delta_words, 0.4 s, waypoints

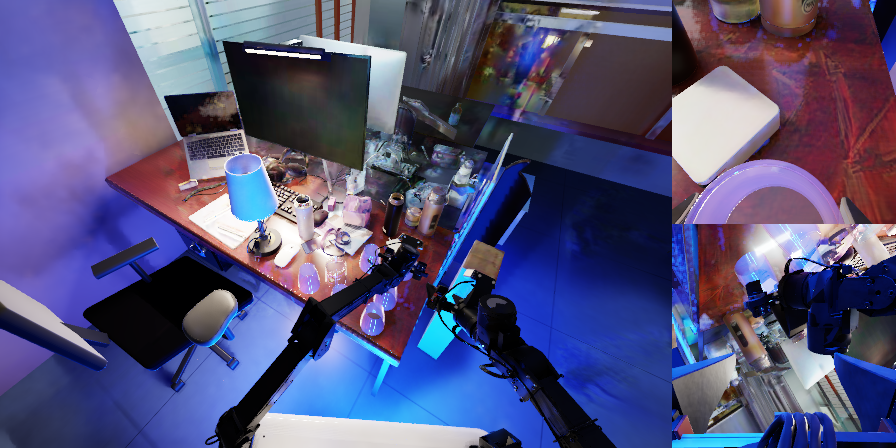R 272 626 352, -21 45 87, -86 -51 6, 87. L 246 777 565, 42 57 71, 86 0 -51, 64. Camera 846, 0 73 69, 100 0 0

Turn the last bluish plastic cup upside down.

R down 3 near 1 tipaway 0 open 1 L right 0 tipaway 0 close 19
